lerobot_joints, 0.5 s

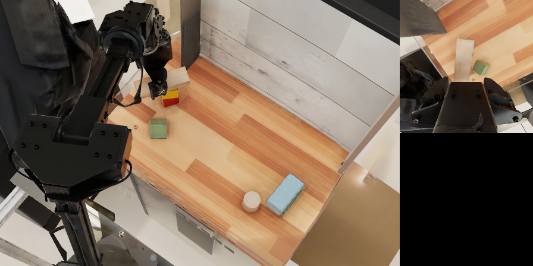R joints 28 13 13 0 66 56, 292 142 113, -3 -3 -100, -49 -87 4, 56. Camera 17 -154 870, 30 21 -93, 58 -81 0
{"j1.pos": 28.0, "j2.pos": 12.8, "j3.pos": 13.0, "j4.pos": 0.3, "j5.pos": 65.8, "j6.pos": 55.6, "grip.pos": 100}

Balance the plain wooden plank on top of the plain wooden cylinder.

{"j1.pos": 27.7, "j2.pos": 15.3, "j3.pos": 14.1, "j4.pos": 0.9, "j5.pos": 61.0, "j6.pos": 60.7, "grip.pos": 100}
